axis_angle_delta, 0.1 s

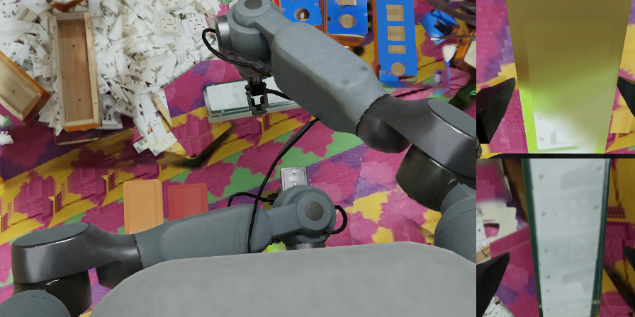R 496 -46 56, 0 0 -100, -99 -10 0, 101. L 195 -88 37, -1 1 -100, 0 -100 -1, 89. Camera 96 16 1201, 22 -2 -97, -9 -100 0

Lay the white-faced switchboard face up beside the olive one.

right position: -0.2 -0.1 -1.1; rotation: 0.27 0.88 -0.40 0.4
left position: 0.2 0.0 3.6; rotation: -0.83 -0.46 0.31 0.3; gripper: 9.7
